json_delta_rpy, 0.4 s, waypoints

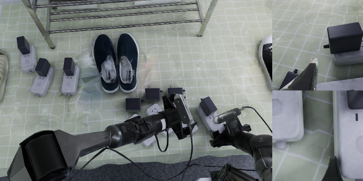R 169 -309 30, 44 15 -88, 33 -94 1, 51. L 222 -194 112, 34 -80 -49, -94 -28 -20, 84. Camera -3 -6 854, 39 -2 -92, -7 -100 0

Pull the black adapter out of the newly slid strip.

{"right": {"position": {"x": -3.7, "y": 4.8, "z": -1.0}, "rotation": {"roll": 0.9, "pitch": 0.3, "yaw": 0.7}, "grip": 0.48}, "left": {"position": {"x": 10.9, "y": -32.8, "z": -25.6}, "rotation": {"roll": -9.4, "pitch": 8.8, "yaw": 4.3}}}
